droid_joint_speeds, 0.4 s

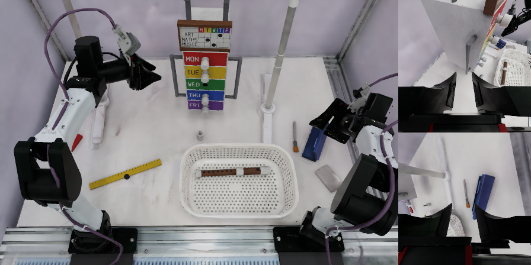R joints -28 81 50 -21 -31 11, 331 -381 121, 71 19 -68, -27 -82 -51, 59. L joints -3 93 77 -5 58 18, 433 145 282, 46 -87 -20, -89 -47 0, 38. Camera -175 0 944, 51 2 -86, 0 -100 -2

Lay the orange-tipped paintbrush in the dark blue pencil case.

[0.56, 0.12, -0.06, 0.16, 0.56, -0.04, 0.38, 0.00, 0.00, 0.00, 0.00, 0.00, 0.00, 0.57]
